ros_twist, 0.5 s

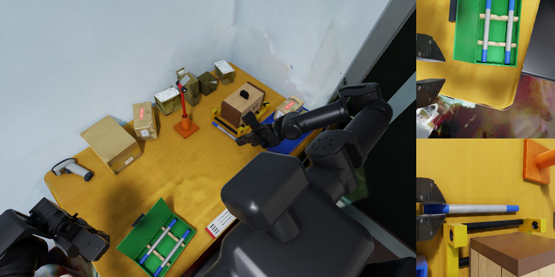R 391 -378 21, 57 3 -82, 6 -100 0, 16. L 335 350 220, -8 -2 -100, -25 97 0, 27. Camera 21 188 1002, 41 -38 -83, -68 -73 0

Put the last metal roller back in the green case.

right_twist: {linear: {x: -0.023, y: 0.049, z: 0.079}, angular: {x: -0.01, y: -0.02, z: 0.18}}
right_gripper: {position: 0.000}
left_twist: {linear: {x: 0.000, y: 0.000, z: 0.000}, angular: {x: 0.00, y: 0.00, z: 0.00}}
left_gripper: {position: 0.027}
